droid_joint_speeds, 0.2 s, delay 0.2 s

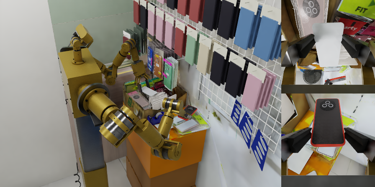R joints -59 76 67 -99 18 78 10, 587 -90 121, 60 38 -71, 52 -85 -1, 75. L joints 40 89 -75 -101 -25 131 -152, 454 288 137, 19 -24 -95, 95 28 12, 62. Camera -265 -1390 1348, 31 76 -56, 93 -38 0

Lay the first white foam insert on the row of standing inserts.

[-0.08, -0.01, -0.02, 0.10, -0.02, -0.18, -0.02, 0.29, -0.03, 0.02, 0.01, 0.14, 0.03, -0.18, 0.01, 0.37]
